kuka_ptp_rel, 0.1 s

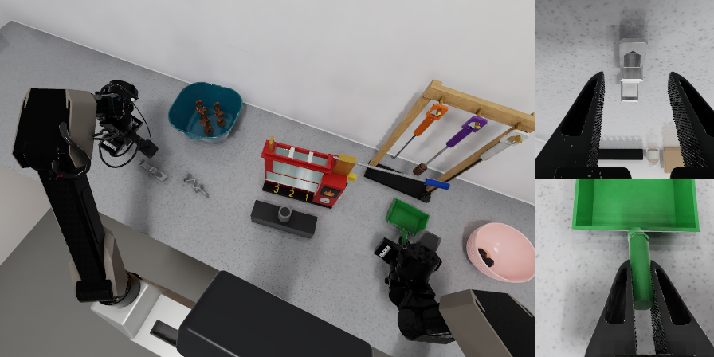R joints 18 117 -25 -64 -23 13, 398 -265 52, 81 -9 -58, -12 -99 -1, 13. L joints 27 123 -79 26 20 120, 333 594 64, 2 46 -89, -100 4 -1, 42. Camera 128 4 727, 38 18 -91, 42 -91 0

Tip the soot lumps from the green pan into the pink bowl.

R: PTP_REL {A1 -0.04, A2 0.22, A3 0.14, A4 -0.45, A5 -0.01, A6 -0.03}
R: GRIP(34.4)
L: GRIP(41.8)
